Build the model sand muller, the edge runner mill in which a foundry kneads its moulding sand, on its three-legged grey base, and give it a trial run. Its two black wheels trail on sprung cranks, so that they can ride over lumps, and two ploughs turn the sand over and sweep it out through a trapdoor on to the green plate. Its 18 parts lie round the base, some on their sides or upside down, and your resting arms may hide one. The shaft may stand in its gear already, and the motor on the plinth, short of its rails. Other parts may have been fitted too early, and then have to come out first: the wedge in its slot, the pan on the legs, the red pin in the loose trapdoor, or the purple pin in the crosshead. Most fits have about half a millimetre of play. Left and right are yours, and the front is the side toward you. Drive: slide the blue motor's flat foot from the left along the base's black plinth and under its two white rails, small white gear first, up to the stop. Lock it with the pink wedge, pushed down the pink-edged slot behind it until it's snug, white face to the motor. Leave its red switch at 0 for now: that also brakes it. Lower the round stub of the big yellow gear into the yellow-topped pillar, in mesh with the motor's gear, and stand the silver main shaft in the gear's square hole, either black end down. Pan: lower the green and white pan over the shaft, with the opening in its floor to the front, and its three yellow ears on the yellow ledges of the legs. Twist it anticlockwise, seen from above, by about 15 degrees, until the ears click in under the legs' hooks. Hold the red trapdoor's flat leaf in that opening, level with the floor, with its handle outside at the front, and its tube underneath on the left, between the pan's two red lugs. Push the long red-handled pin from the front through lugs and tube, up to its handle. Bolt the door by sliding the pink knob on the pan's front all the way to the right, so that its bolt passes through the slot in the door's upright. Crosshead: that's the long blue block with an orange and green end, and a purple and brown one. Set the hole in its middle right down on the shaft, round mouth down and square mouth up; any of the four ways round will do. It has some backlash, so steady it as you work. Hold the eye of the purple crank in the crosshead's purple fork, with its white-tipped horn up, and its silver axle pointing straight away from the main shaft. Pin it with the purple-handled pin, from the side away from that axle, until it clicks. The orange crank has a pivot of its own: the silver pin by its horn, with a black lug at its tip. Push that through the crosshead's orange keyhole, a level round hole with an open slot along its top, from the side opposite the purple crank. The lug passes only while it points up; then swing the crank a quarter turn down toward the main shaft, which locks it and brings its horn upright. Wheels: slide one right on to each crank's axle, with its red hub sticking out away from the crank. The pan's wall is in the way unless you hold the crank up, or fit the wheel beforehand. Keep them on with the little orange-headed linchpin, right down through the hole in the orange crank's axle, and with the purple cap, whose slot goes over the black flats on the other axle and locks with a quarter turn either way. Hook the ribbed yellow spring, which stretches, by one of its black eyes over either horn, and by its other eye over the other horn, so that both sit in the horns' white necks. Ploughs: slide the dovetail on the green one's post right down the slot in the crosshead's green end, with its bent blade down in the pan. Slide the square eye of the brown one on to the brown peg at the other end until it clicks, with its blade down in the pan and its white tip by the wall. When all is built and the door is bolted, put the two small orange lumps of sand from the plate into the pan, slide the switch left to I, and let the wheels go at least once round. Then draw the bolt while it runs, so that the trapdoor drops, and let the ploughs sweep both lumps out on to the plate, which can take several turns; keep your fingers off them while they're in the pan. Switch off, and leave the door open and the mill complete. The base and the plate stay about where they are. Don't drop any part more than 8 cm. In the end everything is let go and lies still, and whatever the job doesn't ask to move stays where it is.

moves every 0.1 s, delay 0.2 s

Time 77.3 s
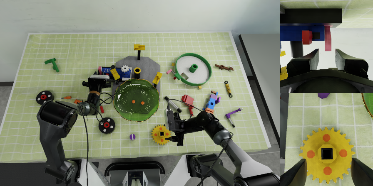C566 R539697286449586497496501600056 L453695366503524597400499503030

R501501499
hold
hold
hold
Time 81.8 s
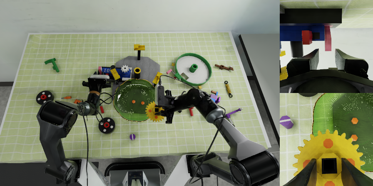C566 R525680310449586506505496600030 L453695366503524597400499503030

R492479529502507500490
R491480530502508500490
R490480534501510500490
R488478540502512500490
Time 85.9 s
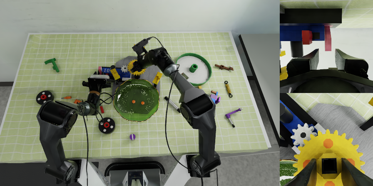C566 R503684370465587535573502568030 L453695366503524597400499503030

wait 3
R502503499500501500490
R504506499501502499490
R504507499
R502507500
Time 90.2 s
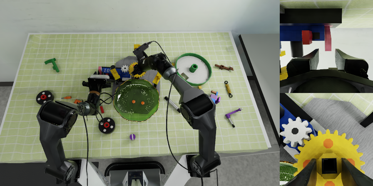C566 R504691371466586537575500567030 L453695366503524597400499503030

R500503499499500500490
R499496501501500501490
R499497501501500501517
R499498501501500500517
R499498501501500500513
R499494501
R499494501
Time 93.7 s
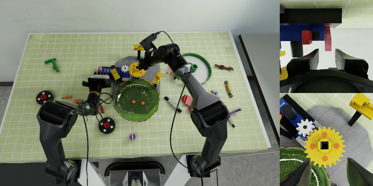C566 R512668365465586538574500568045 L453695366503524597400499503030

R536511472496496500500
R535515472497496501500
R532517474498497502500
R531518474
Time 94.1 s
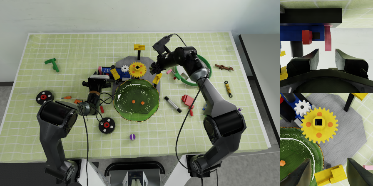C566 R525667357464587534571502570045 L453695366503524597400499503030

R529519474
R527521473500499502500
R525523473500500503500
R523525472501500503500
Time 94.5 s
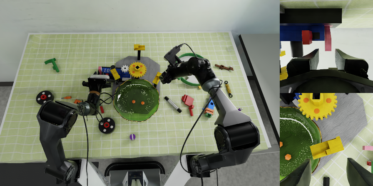C566 R536672348463587533570503571045 L453695366503524597400499503030

R520527472501500503500
R518529473501500503500
R517531474501501503500
R514535477501501503500
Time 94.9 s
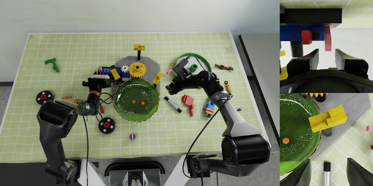C566 R544679339461585534570504571045 L453695366503524597400499503030

R511538480502502502500
R509536484502502502500
R506526489
R505522494
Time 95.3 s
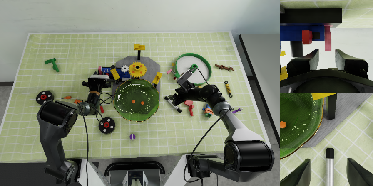C566 R549691331459584536571504570045 L453695366503524597400499503030

R504522495499502500500
R504524495497502500500
R503524494497502500500
R502521494497501500500
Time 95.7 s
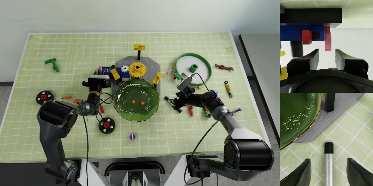C566 R551697330460583539572502569045 L453695366503524597400499503030

R502518495497501500500
R501516495497501500500
R501516494497501500500
R500516493497500501500
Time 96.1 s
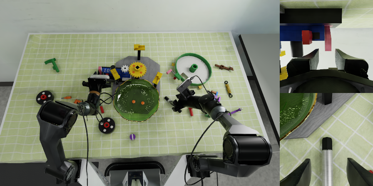C566 R552701330462583540573501568045 L453695366503524597400499503030

R500516493497500501500
R499513494497500501500
R499510495497500501500
R499508495497500501500
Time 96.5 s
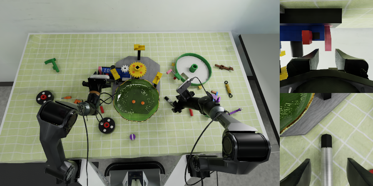C566 R553704329462584540573501568045 L453695366503524597400499503030

R499507494496500501500
R498507494496500501500
R498507494497500502500
R498505495497500502500
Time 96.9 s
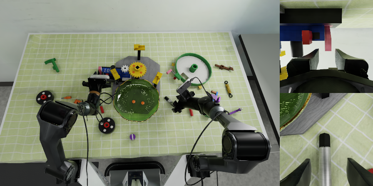C566 R553705330463584540574500568045 L453695366503524597400499503030

R498504496
R499501498
hold
hold
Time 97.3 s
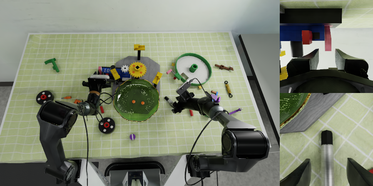C566 R553706329463585538574502568045 L453695366503524597400499503030

hold
hold
R499503501
R497505502
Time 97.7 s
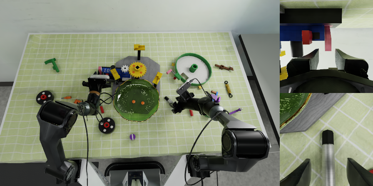C566 R553706328462584538574503568045 L453695366503524597400499503030

R496507503
R496507504
R496507505
R498505504
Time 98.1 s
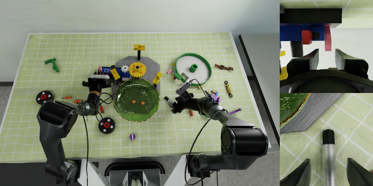C566 R552708328461585537574505567045 L453695366503524597400499503030

R499502503
R500501502
hold
R501500502
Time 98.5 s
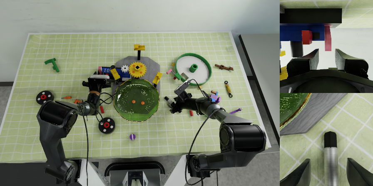C566 R551709329461584537574505567045 L453695366503524597400499503030

hold
hold
R499503502
R498505503
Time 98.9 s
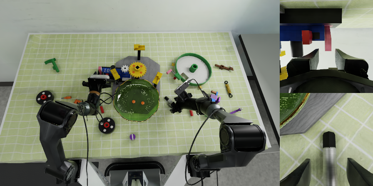C566 R551709329462585537574504567045 L453695366503524597400499503030

R498505503
R498505503
R497505504
R498504504
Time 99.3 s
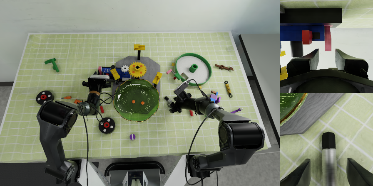C566 R551711330462585537574503567045 L453695366503524597400499503030

R498504505
R497505506
R497504506
R498500505
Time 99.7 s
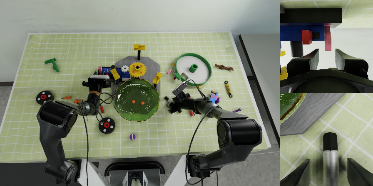C566 R550713330462585537574504567045 L453695366503524597400499503030

R499498505
R500497505
R500497505
R499497504
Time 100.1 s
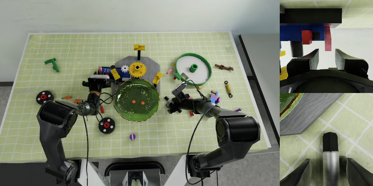C566 R550714330463585537574504567045 L453695366503524597400499503030

R499498503
R500498502
hold
hold
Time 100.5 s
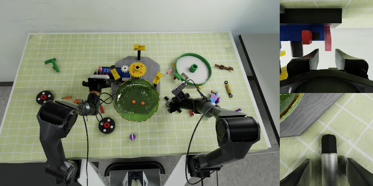C566 R550714331463585537574503567045 L453695366503524597400499503030

hold
hold
R499500500500500500460
R499500500500500500460
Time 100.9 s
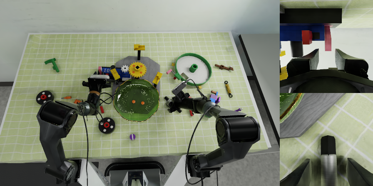C566 R550714331463585538574503567045 L453695366503524597400499503030

R500500500500500500470
R500500500500500500481
R500500500500500500481
R500500500500500500481
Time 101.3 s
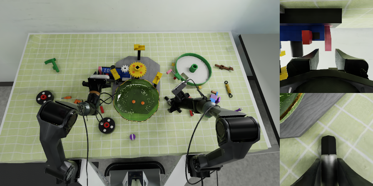C566 R550714331463585538574503567020 L453695366503524597400499503030

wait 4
R500485501501500500490 L492482498499498501500
R501470502502500499490 L484464496497496502500
R499451511509499499490 L471459488494494504500
R497441517515498500490 L460464481491492505500
R495445517517495499490 L460476475489492504500
R493452515516493497490 L465484473489494503500
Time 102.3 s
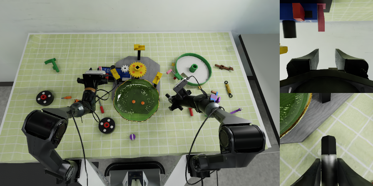C566 R550704333463583542574499568020 L447682364499525597400498499030

R493460512513492496490 L471489473489496502500
R491467508511490495490 L475490470490498501500
R491472506510489494490 L478491467490499500500
R491476505509489493490 L481492466491500500500
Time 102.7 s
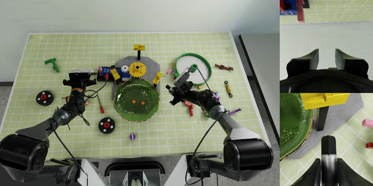C566 R548690339462576552568485572020 L436673355491534594400495492030

R491479505508488492490 L486493463492502499500
R490481504508488491490 L491494460492503499500
R491483504507488491490 L494495461493504498500
R492484504507488491490 L500495460494507498500
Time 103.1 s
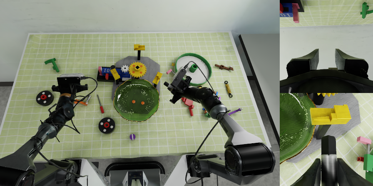C566 R545684340460575553556473579020 L429668344491540591400495492030

R493485504507488490490 L505496459495508497500
R493486504507489490490 L508496460496509498500
R493487504507489490490 L513497460498511499500
R493487505506489490490 L518496460500512499500
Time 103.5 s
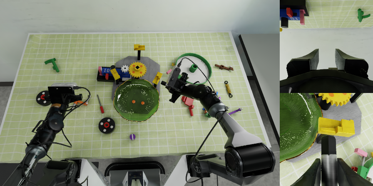C566 R542681341460576552540464584020 L428664330497544590400498497030

R494488505506489490490 L520497462500513499500
R494488506507488488490 L514500475499509500500
R493490507507487486490 L508502488499506501500
R493490508507485484490 L505503496499503500500
